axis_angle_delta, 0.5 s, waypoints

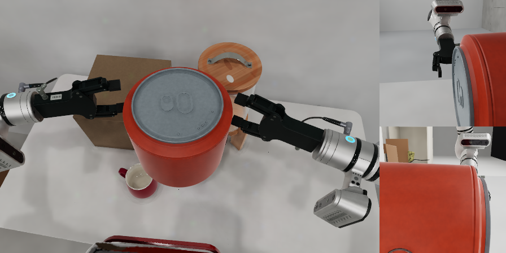R 368 -86 400, 37 93 -5, 1 5 100, 62. L 375 142 401, 29 -95 -6, 0 6 -100, 62. Camera 115 -21 783, 49 5 -87, 11 -99 0

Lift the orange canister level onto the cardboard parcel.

right position: 3.8 6.7 1.9; rotation: 0.49 -0.13 0.86 5.1
left position: 3.0 3.5 1.9; rotation: -0.49 -0.43 0.76 3.9
